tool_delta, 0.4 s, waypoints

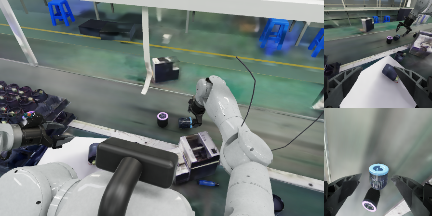R 142 704 685, -19 95 26, 6 28 -96, 78. L -363 567 478, 54 58 61, 76 -2 -65, 79. Camera 774, 0 68 73, 100 0 0

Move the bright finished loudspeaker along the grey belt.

R499502515500500500501 L500500500500500500501
